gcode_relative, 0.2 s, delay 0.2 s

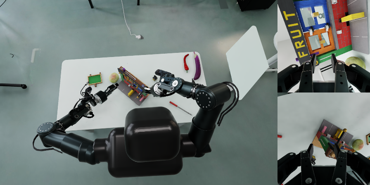R 315 -72 247, 15 24 -96, 26 93 27, 51. L 409 154 177, 64 -67 -38, -10 41 -90, 36. Camera 9 17 1214, 31 -1 -95, -7 -100 -1

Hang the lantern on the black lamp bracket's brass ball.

T1 G91 G1 X1.2 Y-13.4 Z-7.6 A-0.9 B-3.2 C7.4 S52.3
T2 G91 G1 X7.7 Y21.6 Z-12.4 A7.6 B2.4 C-0.8 S36.4
